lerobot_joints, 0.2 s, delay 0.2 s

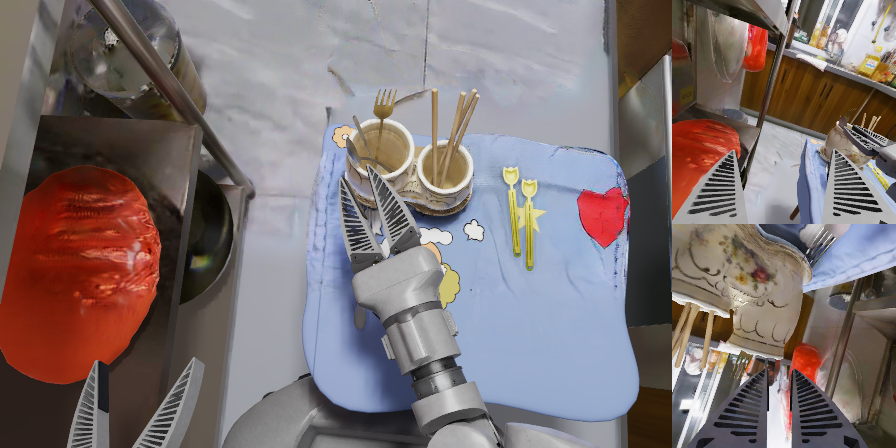R joints 12 -42 -118 -111 -132 -14 62, 580 40 182, 90 41 -15, -44 86 -26, 29. L joints 126 -17 -9 -163 -16 23 -14, 333 257 230, 92 -1 -38, 11 -95 30, 119. Camera 374 3 857, 22 9 -97, 9 -99 -7
{"right_j1.pos": 11.7, "right_j2.pos": -41.8, "right_j3.pos": -118.1, "right_j4.pos": -111.1, "right_j5.pos": -131.9, "right_j6.pos": -14.1, "right_j7.pos": 61.5, "right_grip.pos": 24, "left_j1.pos": 126.3, "left_j2.pos": -16.8, "left_j3.pos": -9.3, "left_j4.pos": -163.5, "left_j5.pos": -16.5, "left_j6.pos": 23.2, "left_j7.pos": -13.9, "left_grip.pos": 99}

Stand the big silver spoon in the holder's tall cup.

{"right_j1.pos": 11.7, "right_j2.pos": -40.0, "right_j3.pos": -116.1, "right_j4.pos": -106.7, "right_j5.pos": -129.5, "right_j6.pos": -14.5, "right_j7.pos": 58.3, "right_grip.pos": 24, "left_j1.pos": 126.3, "left_j2.pos": -16.8, "left_j3.pos": -9.3, "left_j4.pos": -163.5, "left_j5.pos": -16.5, "left_j6.pos": 23.2, "left_j7.pos": -13.9, "left_grip.pos": 99}
